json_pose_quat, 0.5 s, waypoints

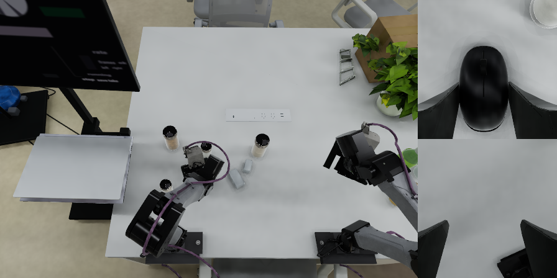R 220 -266 200, 50 -27 -82, -47 -89 0, 87. L 248 232 18, 59 23 -77, 35 -94 -1, 55. Camera -124 193 1064, 46 -1 -89, 0 -100 1
{"right": {"position": [0.220, -0.266, 0.200], "rotation": [0.072, 0.927, -0.228, 0.288], "gripper": 0.087}, "left": {"position": [0.248, 0.232, 0.018], "rotation": [0.064, -0.926, -0.166, -0.332], "gripper": 0.055}}

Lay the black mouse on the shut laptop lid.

{"left": {"position": [0.247, 0.231, 0.078], "rotation": [0.063, -0.926, -0.166, -0.332], "gripper": 0.014}}
